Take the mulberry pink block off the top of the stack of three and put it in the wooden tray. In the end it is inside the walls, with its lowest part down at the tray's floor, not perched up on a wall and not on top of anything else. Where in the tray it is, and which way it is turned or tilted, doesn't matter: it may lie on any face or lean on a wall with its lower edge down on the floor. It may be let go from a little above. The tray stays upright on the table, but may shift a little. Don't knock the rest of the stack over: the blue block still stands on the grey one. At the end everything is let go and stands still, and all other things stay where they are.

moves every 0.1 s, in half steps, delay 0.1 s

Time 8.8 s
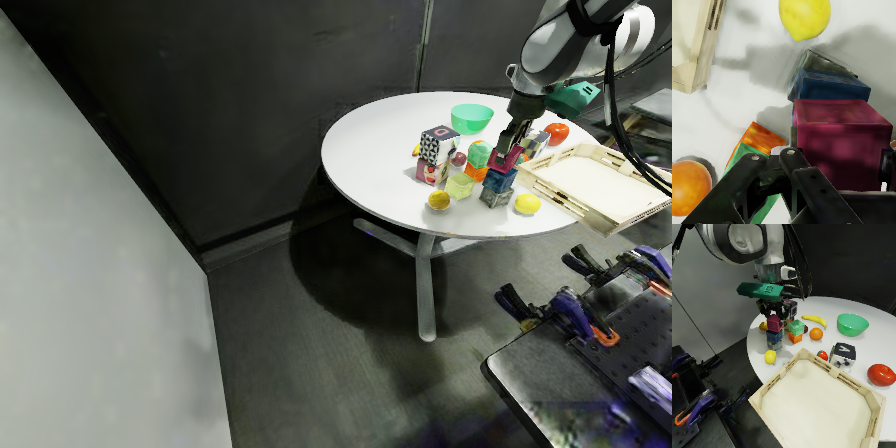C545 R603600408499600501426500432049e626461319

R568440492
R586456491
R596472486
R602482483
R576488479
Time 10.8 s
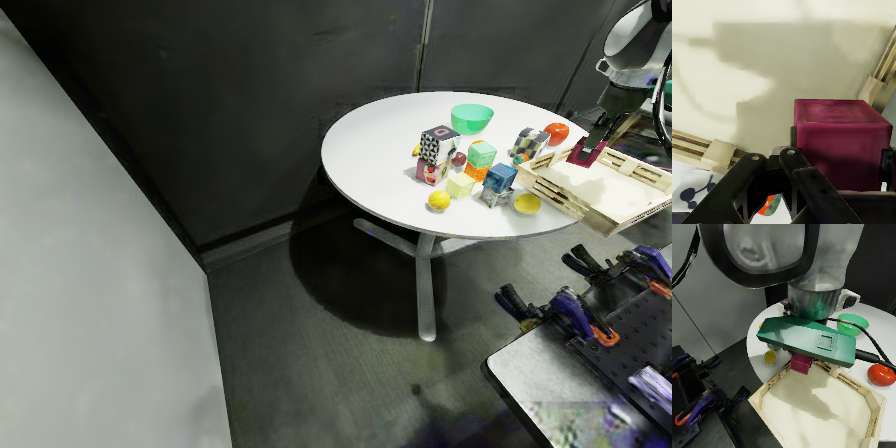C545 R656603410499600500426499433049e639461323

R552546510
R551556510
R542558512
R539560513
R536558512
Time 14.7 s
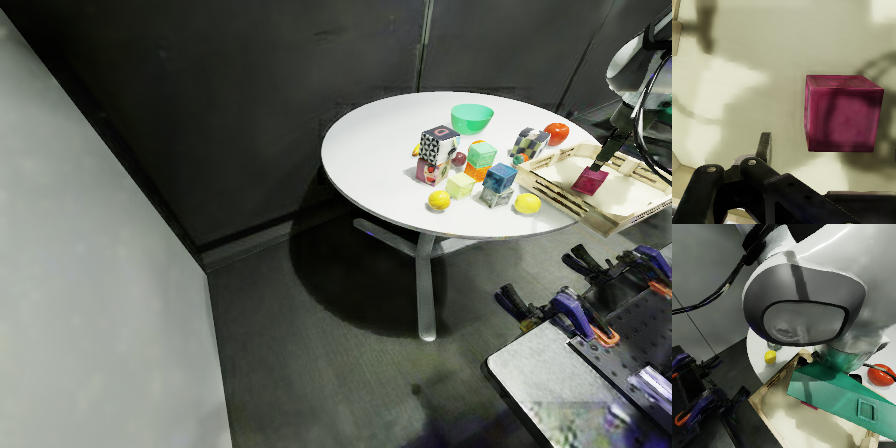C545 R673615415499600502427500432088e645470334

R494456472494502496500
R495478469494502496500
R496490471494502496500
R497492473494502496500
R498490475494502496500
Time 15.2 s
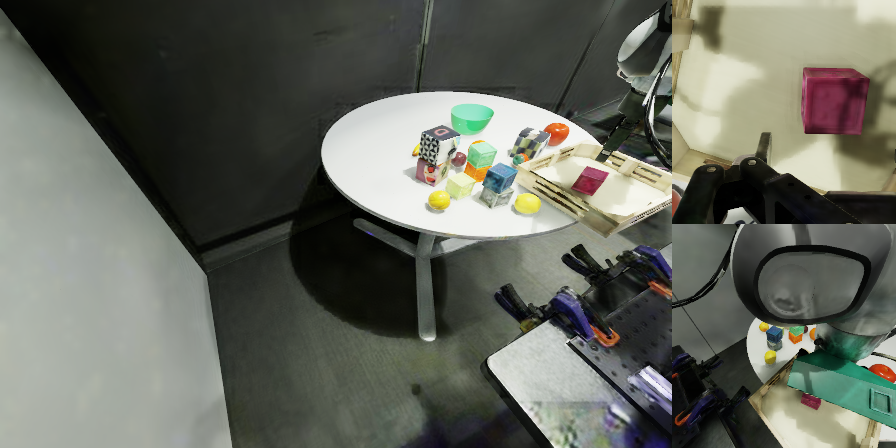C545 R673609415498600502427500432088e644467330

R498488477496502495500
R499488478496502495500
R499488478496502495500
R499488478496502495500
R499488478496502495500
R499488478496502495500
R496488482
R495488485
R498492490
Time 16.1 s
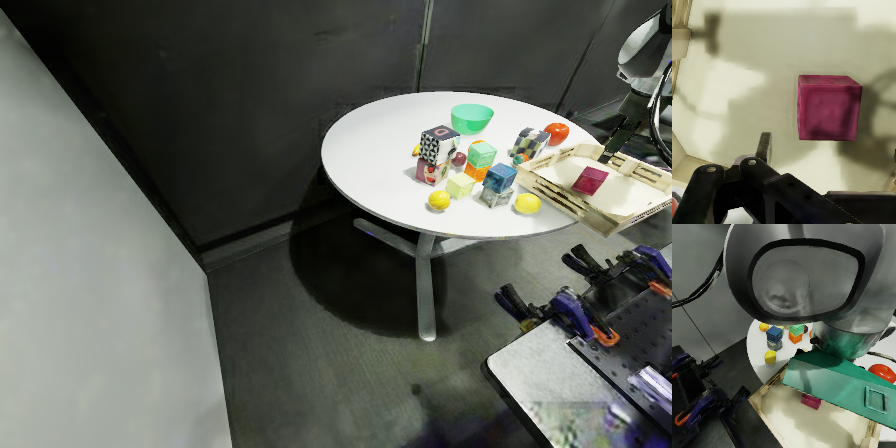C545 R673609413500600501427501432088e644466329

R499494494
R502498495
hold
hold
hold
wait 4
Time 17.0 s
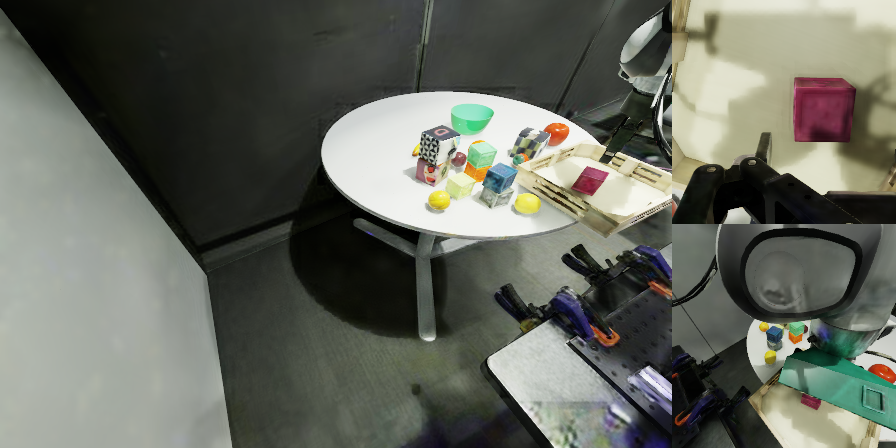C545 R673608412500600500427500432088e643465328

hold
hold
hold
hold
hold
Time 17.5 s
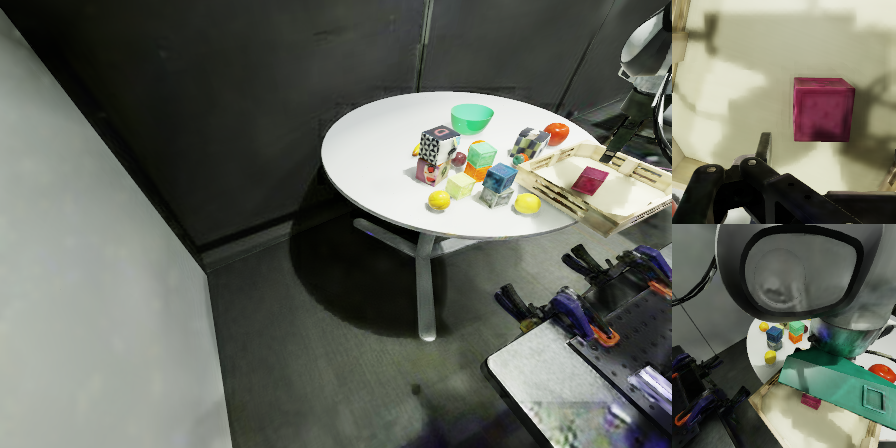C545 R673608411500600500426500432088e643465328

hold
hold
hold
hold
hold
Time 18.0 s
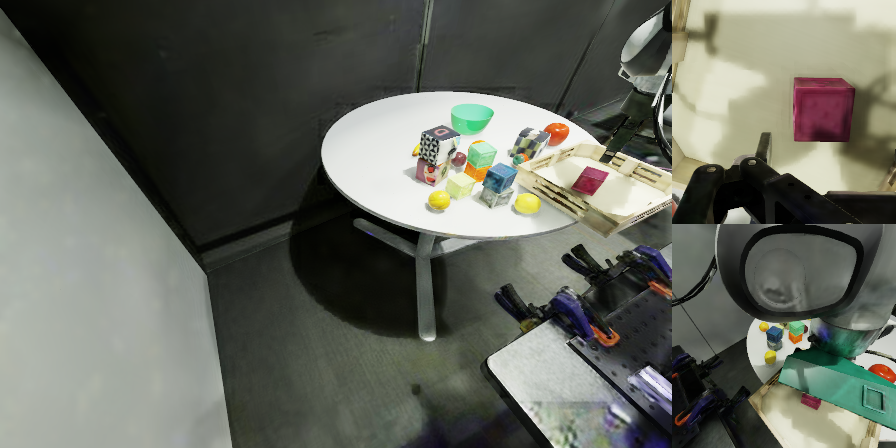C545 R673608411500600500426500432088e643465328

done
